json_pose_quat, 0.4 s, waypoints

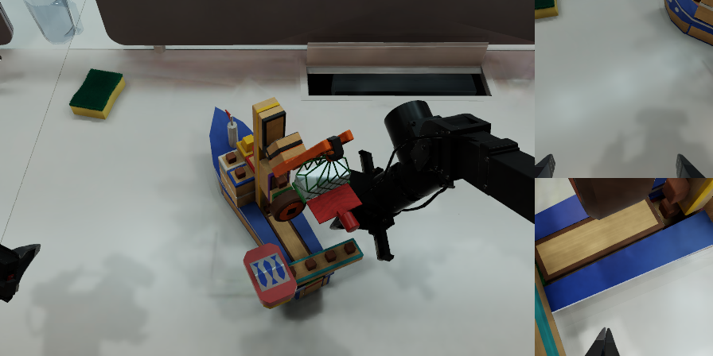R 369 -106 67, -2 56 -83, 100 7 3, 0. L 269 315 186, 69 -29 -66, -39 -92 0, 73. Camera -3 -8 719, 57 2 -82, 3 -100 0
{"right": {"position": [0.369, -0.106, 0.067], "rotation": [0.206, -0.650, -0.700, -0.210], "gripper": 0.000}, "left": {"position": [0.269, 0.315, 0.186], "rotation": [0.081, 0.893, -0.184, 0.402], "gripper": 0.073}}

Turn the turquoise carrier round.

{"right": {"position": [0.368, -0.103, 0.060], "rotation": [0.208, -0.654, -0.697, -0.208]}, "left": {"position": [0.296, 0.321, 0.192], "rotation": [0.098, 0.874, -0.226, 0.418]}}
